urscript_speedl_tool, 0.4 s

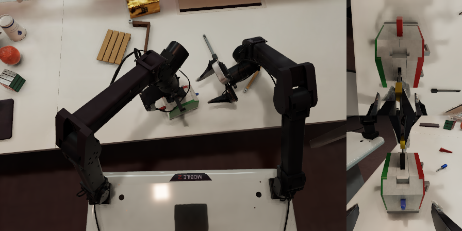R 110 813 376, -87 32 -38, -40 0 92, 86. L 8 765 341, 24 96 11, -40 0 91, 7. Camera 902, 0 95 33, 100 1 0

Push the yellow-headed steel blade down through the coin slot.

speedl(in_tool([0.000, 0.000, 0.000, 0.00, 0.00, 0.00]), a=5) # right
rq_move(1) # right
speedl(in_tool([0.006, -0.001, 0.016, 0.02, 0.00, -0.01]), a=5) # left
rq_move(255) # left
